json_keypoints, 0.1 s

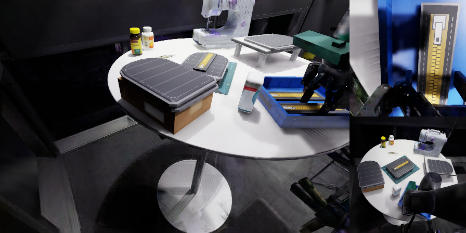R 395 -8 22, 0 0 -100, 87 -49 0, 61. Camera 289 508 273, 64 -44 -63, -54 -84 4
{"arm": {"points": [394.3, -8.2, 141.7, 359.3, 11.5, 21.6, 430.0, -28.1, 21.8]}}

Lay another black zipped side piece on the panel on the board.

{"arm": {"points": [395.2, -9.5, 143.5, 360.4, 10.0, 23.4, 430.4, -29.3, 23.6]}}
